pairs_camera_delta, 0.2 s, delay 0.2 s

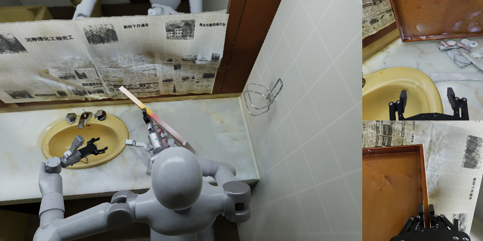R -184 -48 1121, -35 -87 33, -17 -29 -94, 9. L -449 132 1235, 65 -36 67, 70 63 -33, 71. Camera 1320, 0 -46 -89

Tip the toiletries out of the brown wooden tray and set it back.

R: position x=+26 y=-12 z=-2 rotation rx=-2.6 ry=-2.7 rz=+1.8 grip=-9 | L: position x=+0 y=+0 z=+0 rotation rx=+0.1 ry=-0.1 rz=+0.1
